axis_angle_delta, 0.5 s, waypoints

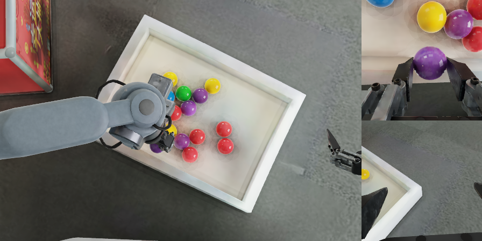R 310 -340 240, 79 21 -58, 27 -96 1, 101. L 272 51 87, -7 -7 -100, -35 -93 9, 38. Camera 122 -8 1188, 19 1 -98, 4 -100 0

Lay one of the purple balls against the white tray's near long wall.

left position: -0.4 0.0 -2.9; rotation: 0.03 0.08 -1.00 3.7; gripper: 3.3
